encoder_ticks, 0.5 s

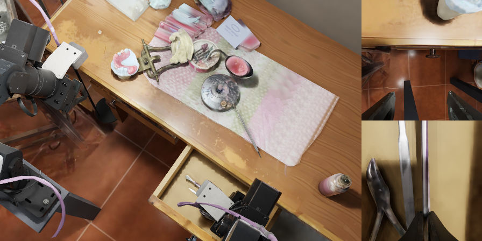R joints 4 99 18 5 -10 -83, 214 -186 -67, 23 19 -95, 97 -6 22, 5. L joints 14 64 29 -35 15 9, 222 240 58, 37 -17 -91, 0 -98 19, 50. Camera 92 -133 887, 24 16 -96, 56 -83 0
2091,3175,2251,2110,1932,1103,5,2204,2776,2373,1650,2218,2150,50

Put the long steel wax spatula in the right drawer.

2089,3177,2253,2109,1932,1101,26,2204,2776,2373,1650,2218,2150,50
